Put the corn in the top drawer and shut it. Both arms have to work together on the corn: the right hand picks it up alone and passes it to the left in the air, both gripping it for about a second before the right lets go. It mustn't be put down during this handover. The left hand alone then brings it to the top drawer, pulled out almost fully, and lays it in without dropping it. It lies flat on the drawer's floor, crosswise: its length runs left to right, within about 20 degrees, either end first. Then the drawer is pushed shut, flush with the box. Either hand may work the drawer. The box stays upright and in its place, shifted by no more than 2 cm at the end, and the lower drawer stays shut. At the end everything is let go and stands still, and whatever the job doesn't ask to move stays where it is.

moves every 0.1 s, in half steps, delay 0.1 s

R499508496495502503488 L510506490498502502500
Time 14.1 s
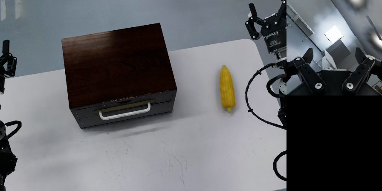C567 R586683410473473593564423496088e606690288 L397688378497478598452415479088e419689256

R500518492491504504488 L520510482
R500530482484508507492 L531520464495506503500
R503540476477512509500 L541528454493508505500
R499534477482508508500 L534526458493506505500
R501534478482508508500 L536526459493508505500
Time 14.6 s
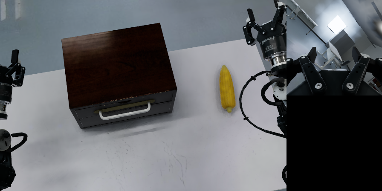C567 R586689407481484597568427502077e611692284 L405692372501482598453413484088e412690247

R501538478479510510500 L541526454493508505500
R499538477480510508500 L541528454493508505500
R499538477479510510500 L541528452493508505500
R499540475477512511500 L544530450493508505500
R499538477479510510500 L543528454493506505500
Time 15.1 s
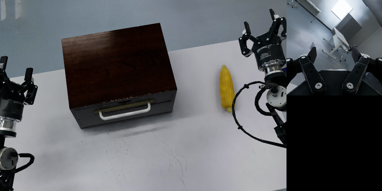C567 R586699402491501600575435508077e615693279 L416698361509487599455411492088e406690237

R497536477480510508500 L543528454491506504460
R499540475477512509500 L546528451491508504460
R497536477479510510500 L541528454493508505460
R495538478479508510500 L541528454493508505474
R497540477477510511500 L545530453493508505486
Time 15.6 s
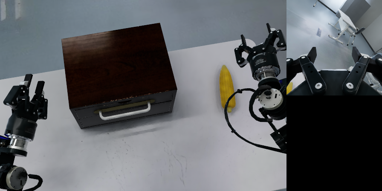C567 R586709396500520598581443512077e616695278 L427704350515494599458409501041e403688229

R497538479479510510500 L543528454493508505494
R495540478479510510500 L543528454491508504500
R493546476477512511500 L545528453491508504500
R493540476479510512500e496494507 L545526455493508505500e498506473
R489546475479510512500e498492508 L543528454493508505500e500510473
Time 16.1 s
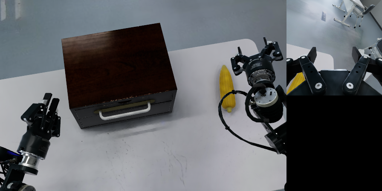C567 R585720390506540591588454514077e613697278 L439711338523501597462408510031e401687223

R499546477480512508500 L543530452493508503500
R495546478480510508500 L543528454493508503500
R489556475477510509500 L545532465491508504500
R495556474477512509500 L549538472489510506500
R497550479482510508500 L546534477491510504500
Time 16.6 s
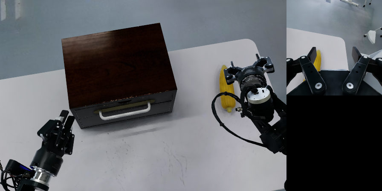C567 R583734383510558581593466514077e612695281 L450718328529508595467408518031e401688219

R495552478482510508500 L547538492489514506500
R492562474477512511500 L552548505486516507500
R491556475479510510500 L547542510489514506500
R493552478480510508500 L548542513489514506500
R491558475477512509500 L550546515486516507500
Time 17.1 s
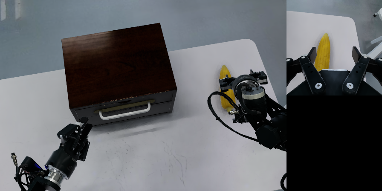C567 R581749377511573567597477510077e609694284 L462729328539520590475409532031e403691223

R493554478480512508500 L550542515488516508500
R492546480482512506500 L544536514490514506500
R494538482485510505500e493442533 L538532513491512504500
R502520492491510502500e492452527 L532526511493510505500
R505506503495506503500 L525518508495508503500
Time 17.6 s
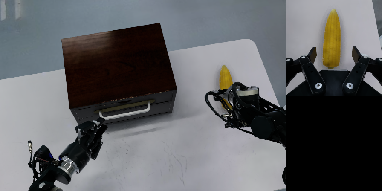C567 R579763370509585552599486506077e606689288 L472739331548532582484411544031e406694232

R500512498495504503500 L521516505496506501500
R497518493493504503500 L516514503496506501500
R495516493493502503500e491484512 L516512503498506502500
R499514494495502503500e493476513 L511510505497504503500
R502504500498502502500 L514510503
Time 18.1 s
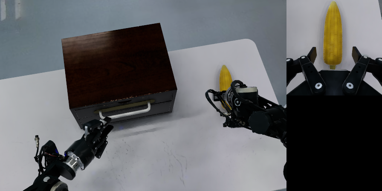C567 R578767368509588547599489503077e604686291 L476743332551535578488413547031e408696235

R502506500496504501500 L511510505498504502500
R498510498 L510510502
R497506497 L506504501
Re497486505 L504502501
Re499486506
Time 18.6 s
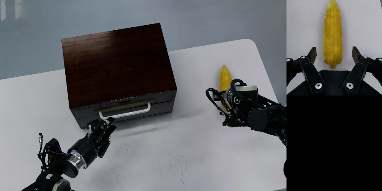C567 R578768368509589544599489501077e603684292 L478745332553537577490413549031e409696237

R501494506
R499496504
hold
hold
hold
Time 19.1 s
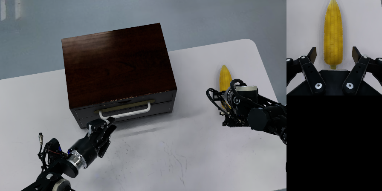C567 R578768368509589545599489502077e603683293 L478745333553537577490413549031e409696237

hold
hold
R503516507 L507504508
R503532513 L513506517
R501540513 L518508522
R498536510e471506512 L516508520
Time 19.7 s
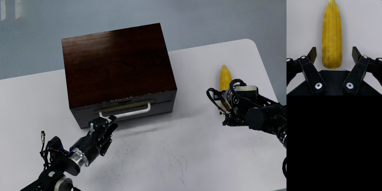C567 R579771370509589545599489501077e601685293 L480746335553537576490413549031e411697239

R498530508e473502510 L513508515
R497518512 L510506512
R496516507 L508504510
R497518503 L507502508
R498514502 L505502505
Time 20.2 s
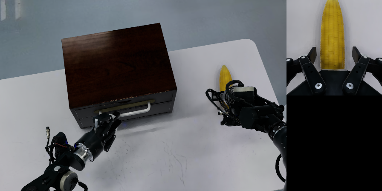C567 R579778372509589545599489501077e595687295 L482747338553537576490413549031e413699242

R498512502 L505502505
R499514504 L505504507
R499516504 L507504508
R498512500498498500460e487498505 L503502505500500500469
R498506498500498500460e495494505 L502500502500500500469
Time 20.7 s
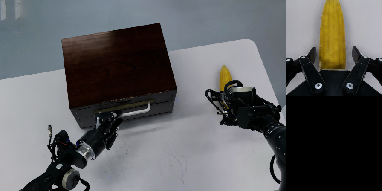C567 R580781373509589544599489501071e592689295 L483748340553537576490413549025e415700244

R497496503502498500460 L500500500500500502481
R498498502500500502460 L500502500498500502487
R500500500500500500460 L500502500498500500487
R500500500500500500460 L500502500500500500487
R498500500500500500460
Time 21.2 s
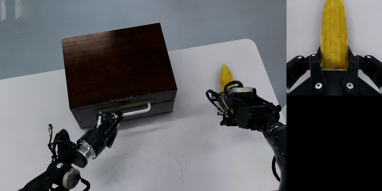C567 R580781373509589545599489502050e592688296 L483748340553537576490414549013e415700244

hold
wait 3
R500492498 L501502496
R501486496 L502502492
R498466489500494502490 L504502472
R496450483502490502490 L508502455
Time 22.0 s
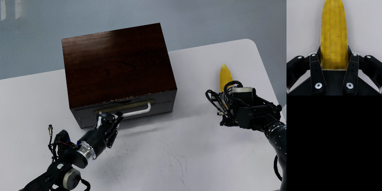C567 R579779372508589544599490503050e594686295 L484748339552537577490413549013e414700243

R492438472502486500490 L511502443
R487438464502482500490 L512502437
R489448469503482503490 L510502447
R490448469503482503490e540444486 L508502453
R488446462502480502490e536438484 L508502453
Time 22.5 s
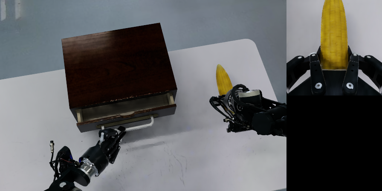C567 R575766364500589546598491517050e606675292 L486748326552537577490413549013e411700237

R483444467503480503490 L508502457
R483444467503480503490 L505502468
R482444459503478503490 L503502476
R484448464503480503490 L504502482
R486448462502480502490 L502502490
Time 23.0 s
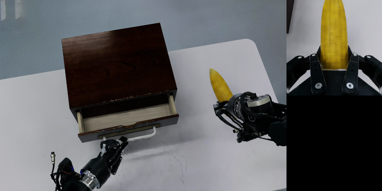C567 R570753354490588547593492535050e615664287 L488748319553537576490413549013e409700233

R482444459502478502490e525454471 L501502494
R484448464503480505490e521456472 L501502496
R481444467505478505490 L501502496498500500514
R478442462503476503490 L501502496498500500512
R483452466502482502490 L499502496498500500510
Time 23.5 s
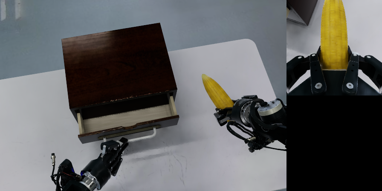C567 R565741344478587545585494553050e620655280 L488748318553537576490413549019e409700232

R473460465503478505490 L493498494
R464464459503470505490 L490496490
R456472457503468505490 L490480481498500502500
R455480461503468503490e500482492 L489466475493502505500
R455488461503470503490e497482497 L503444486486504509538
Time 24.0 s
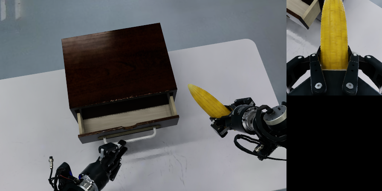C567 R557733335465585540570495571050e624652275 L487746314553540575491415552024e408697231

R454484467505470505490 L515430499481506512538
R466490476501478504490 L519434506488506510526
R473492475502480502490 L523436509487506511507
R467492472502476502490 L531436509479506514500
R467492472502478502490e490486506 L536430514486508509500
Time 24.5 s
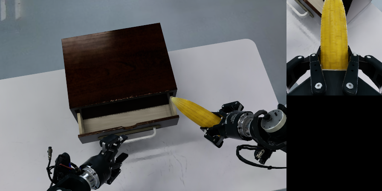C567 R548730328455583533553495585050e623650275 L490735312550559563502426567061e406687239

R465492474502478502490e488484508 L539432517483510511500
R457486470503474503490 L540440515477508513500
R467490474502478502490 L537440518487508511500e537420566
R473494475502482502490 L532450513490506510500e536418551
R476494480502482502490 L524460513487506511500
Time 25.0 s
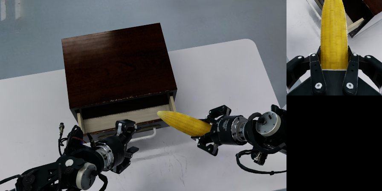C567 R539728321448581525536494593050e621648276 L498722314548574548513441580061e414673255

R476494480502484502490 L526462512488506508500
R481494485502488502490 L523470507490504506500
R485496486500490502490e489486506 L518478504493504505500e528444514
R488498489500492500490e489484506 L513482505495502505500e525444510
R489494493502492500490 L508480510497502505500
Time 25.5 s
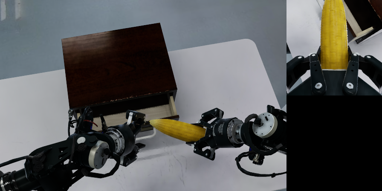C567 R535727317444580520525494597050e620646278 L503716315544581537519451585061e421660262

R490496492502492500490 L511482505495502503500
R492500490500494500490 L512486503495502503500
R490498490500492500490 L512486503495502505500e526452504
R490498492500494502490 L509486504
R495498497 L507488506
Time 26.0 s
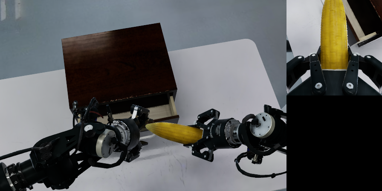C567 R533726316442580517520493598050e618645278 L505713316542585533522456587061e426651264

L504496501e506488499
Le504490499
L502496502
hold
hold
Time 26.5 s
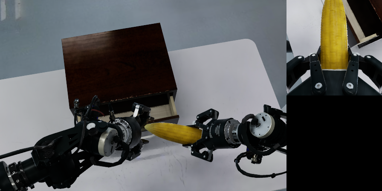C567 R532726316442580517519493598050e618645278 L506712317541585533522455587061e428649264

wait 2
L507514506
L512526511
L508524508
L509522506e518484504
L508522508e520478502
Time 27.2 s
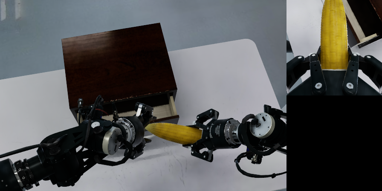C567 R532726315442580517519493598050e618645278 L508715318542585533522455587061e430650265

L506518510
L507514508
L507516506
L505516505e520480502
L505516505e522474501
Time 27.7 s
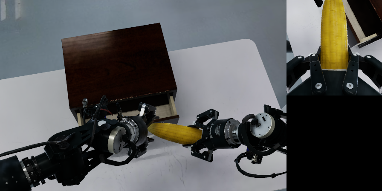C567 R532726315442580517519493598050e618645278 L510720320542585533522456587061e433648266

L502508509
L503506505
L502506502
L500504502498498500460e511484498
L500504502498498500460e509484498
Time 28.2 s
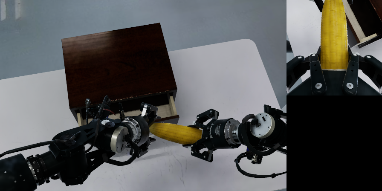C567 R532726315442580517519493598050e618645278 L511722320542585533522456587056e436645267

L499498504502500500460
L500500502502500500466
L498500502502500500467
L498500502500500500467
hold
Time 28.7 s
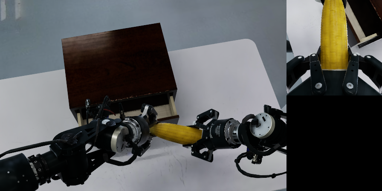C567 R532726315442580517519493598050e618645278 L511722321542585533522456587033e437644267

hold
hold
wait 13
R500502500500500498526
R500500500500500498526
R500500500500500500523
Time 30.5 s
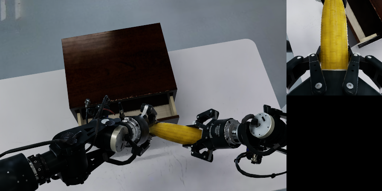C567 R532726315442580517519493598061e618645279 L510722321542585533521456587033e437644267

R498500500500500502506 L505500497
L505500497
L505500497
L502500498
R504496499
R506494499
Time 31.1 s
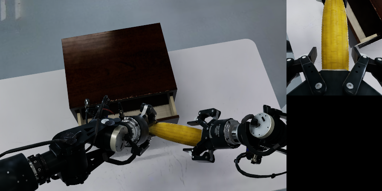C567 R532726315442580517519493598075e619645278 L510722321542585533521456587033e437643266

R513474495502498498500
R519460490 Le509484496
R500444484511492496500 L487498503500496500490e506478491
R481438475518486494500 L469494510501492504490
R454450469523480491460 L448492511497488503490
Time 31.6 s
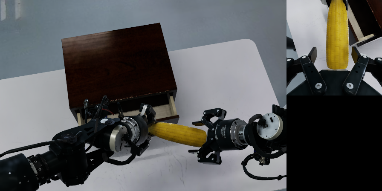C567 R534718312444581518515489598075e621643274 L509722321541585533520456587033e438641266

R441468472523480489460e454454523 L433492516495484505490
R452484475516482491460e452454520 L446494515497486503490
R454512488514484493460 L446490515497484503490
R450538495514486493466 L433490514495482505490e495472478
R459542489508488492481 L441490516497484503490e500470482
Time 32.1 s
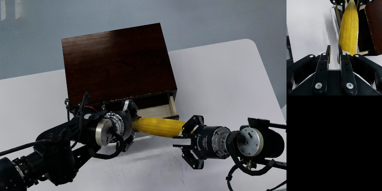C567 R522714308447581524501473596010e612636278 L496720324534588534511460591033e434639262

R465548490506490493500 L452490514499486504490
R463558500507492495500e431498542 L452492512497486503490
R461570500507492495500e423506544 L446494511497484505490
R474548498505492495500 L461494508499488504490
R474548496503492495500 L466496505497486503490e510478490
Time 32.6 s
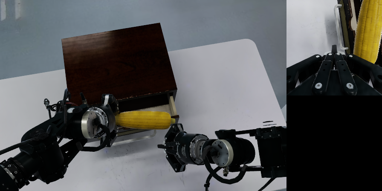C567 R514727308449582526493466594000e596636289 L484719326526590536502463593033e433635259

R466556505507494495500 L460498503495482503490e515476489
R463570500507492495500 L457496507497482505490
R474550496503492497500 L470496504499488504490
R479544495503494497500 L475498503499488504490
R475542503505496497500 L473498502497486503490e518482494
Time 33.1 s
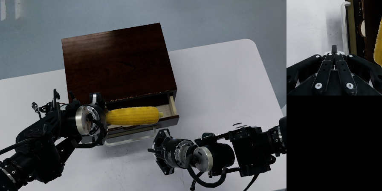C567 R507739310450582527487462592000e585643296 L476719327519592536492465593033e435632257

R476542497503494497500 L473500502497488503490e522480495
R480534498502494498500 L478496505499492504490
R484528500 L483498502500492502490
R485522501502498498500 L485498503500492502490
R488518499 L487498501e517486496
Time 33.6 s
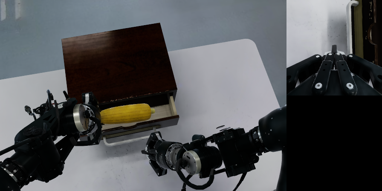C567 R502747310451582528484460590000e577649299 L471719327513593535485467593033e437629257

R492512498 L489498502e522484495
R494512501502498500500 L489496504500496502490
R491512502 L489498502
R492514500502498498500 L489498502500494502490
R492512500 L489500502
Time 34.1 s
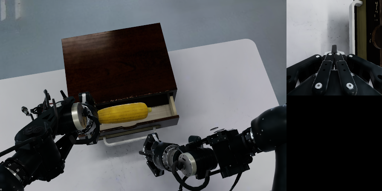C567 R500750310451582529482458589000e574651300 L469719327511593534482468593033e440627256

R494506499 L493498503
L495498503e513492497
Le513492497
L497498503
L500498502
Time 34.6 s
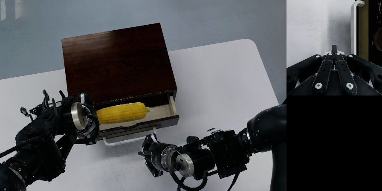C567 R500751310451582529482458589000e573652300 L468719327511593534481468593033e441627256

L500498502
hold
hold
hold
hold
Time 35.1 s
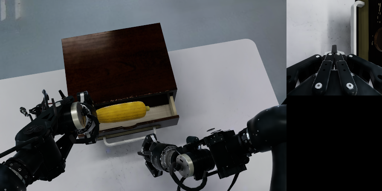C567 R500751310451582529482458589000e573652300 L468719327510593534481468593033e441627256

L499514504
L498526508
L495548513500498502490
L494562519
L496568518
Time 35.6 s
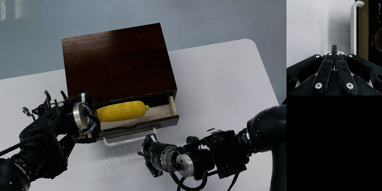C567 R500751310451582529482458589000e573652300 L467724330510593535481467592033e442630259

L496566518
L497558516
L495552511
L496538509
L496530507
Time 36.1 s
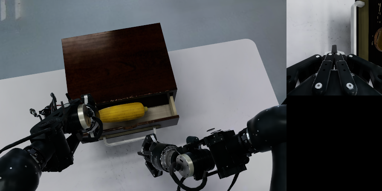C567 R500751310451582529482458589000e573652300 L466738334510593535480467592033e443639266

L499520506
L497516503
L498510502
L498506500
L500502498500500502514
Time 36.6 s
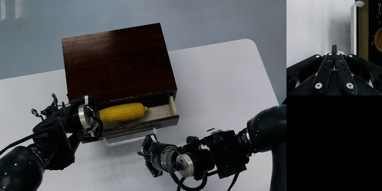C567 R500751310451582529482458589000e573652300 L466742335510593535480467592033e444642268

L500502498500500502508
L500502498498500502506
hold
hold
hold
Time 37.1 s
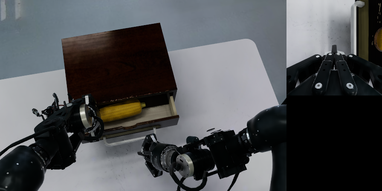C567 R500751310451582529482458589000e573652300 L466742335509594534481468593040e444642268

hold
hold
L499486494
L500472490
L503446486
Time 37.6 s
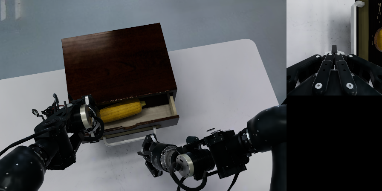C567 R500751310451582529482458589000e573652300 L466741334509594534481468593040e443640267

L506430483
L491420477508502492500
L475420474513504487500
L444418467517508479540
L428416464523512472540
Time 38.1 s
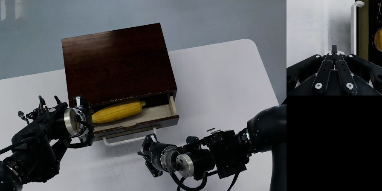C567 R500751310451582529482458589000e573652300 L463725328515591538482465592046e436630256

L422422462523508472535
L430428466520506474516
L457452480512504482506
L479476493506500491500
L496490499
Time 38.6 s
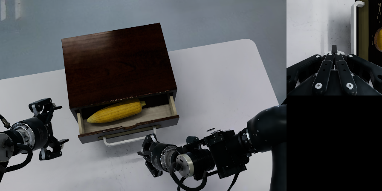C567 R500751310451582529482458589000e573652300 L448710320534581548482456588087e417629235

L498496500
hold
hold
R500500510
R498500518
R495502532
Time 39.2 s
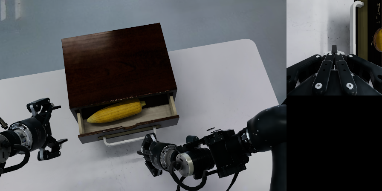C567 R499751311451582529482458589000e573652300 L448709320535580549482455587087e416629234

R493502541
R491500549
R491500551
R489498557
R489498559
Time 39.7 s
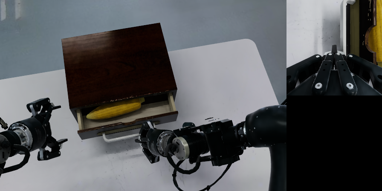C567 R497752321451582528481459589000e571653300 L448709320535580549482455587087e416629234

R489498559
R489500557
R491500549
R492500543
R494500536
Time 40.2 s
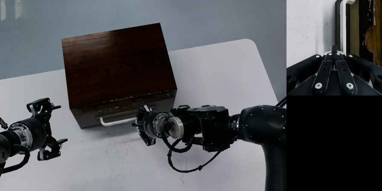C567 R494752334451582528482458589000e569655300 L448709320535580549482455587087e416629234

R495500530
R497500524e502514502
R498500520e503514503
R506496501
R511490486
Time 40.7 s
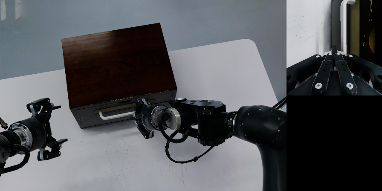C567 R493752339451582528481459589000e568657301 L448709320535580549482455587087e416629234

R524478464
R534472448
R527478469
R546460479500500500540
R571438477500500500540
